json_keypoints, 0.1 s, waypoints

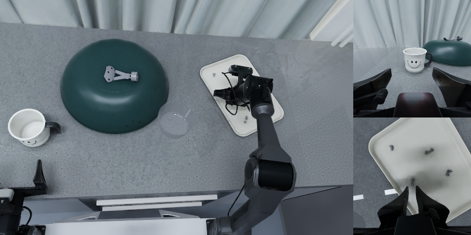R 425 -342 38, 31 -3 -95, -13 -99 0, 16. L 184 300 69, 99 3 -12, 3 -100 -2, 100. Camera -4 4 847, 40 -17 -90, -4 -99 16
{"right": {"points": [388.4, -337.9, 152.1, 427.5, -324.1, 38.1, 422.9, -360.0, 37.9]}, "left": {"points": [65.3, 296.4, 82.4, 186.4, 240.6, 67.5, 182.5, 360.3, 69.6]}}

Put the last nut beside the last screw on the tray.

{"right": {"points": [366.8, -290.9, 210.9, 407.5, -273.6, 98.0, 407.2, -308.9, 98.0]}, "left": {"points": [65.3, 296.3, 82.4, 186.4, 240.5, 67.8, 182.5, 360.2, 69.6]}}
